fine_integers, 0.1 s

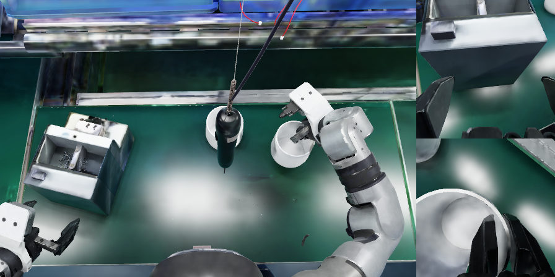R 345 -192 75, 33 25 -91, 62 -79 1, 9. L 166 269 140, 74 -33 -59, -39 -92 3, 81. Camera 15 1 868, 37 0 -93, -1 -100 0
34520,-19230,7464,-27896,-9630,-6010,878,16555,26935,14039,25813,-4991,13057,8140

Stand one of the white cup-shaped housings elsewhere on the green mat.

34090,-24191,8045,-28268,-8348,-6061,0,16556,26936,14043,25815,-4995,13058,8140
